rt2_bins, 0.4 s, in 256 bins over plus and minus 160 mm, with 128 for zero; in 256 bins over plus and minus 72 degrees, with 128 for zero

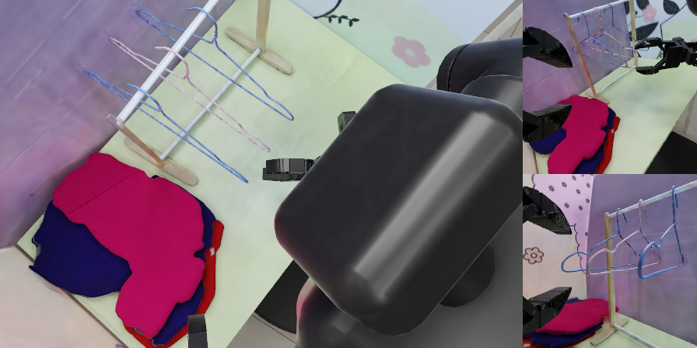R 213 -55 256, 81 58 8, 9 1 -100, 87. L 138 246 356, 62 -52 -59, -26 57 -78, 62. Camera 127 76 1012, 11 -16 -98, -82 -58 0

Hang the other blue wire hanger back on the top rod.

0 121 123 128 128 128 128 41 128 128 128 128 128 128 104
